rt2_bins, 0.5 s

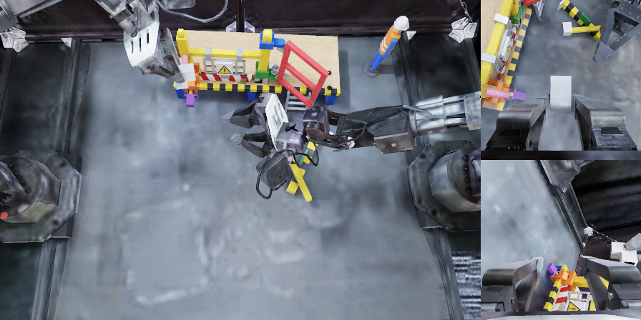R 87 27 172, 22 88 -42, 42 30 86, 44. L 169 119 242, -17 -50 -85, -95 -16 28, 21. Camera -177 20 787, 31 -1 -95, -3 -100 0

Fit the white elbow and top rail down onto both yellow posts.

0 124 125 106 87 121 154 122 176 129 146 126 94 99 255
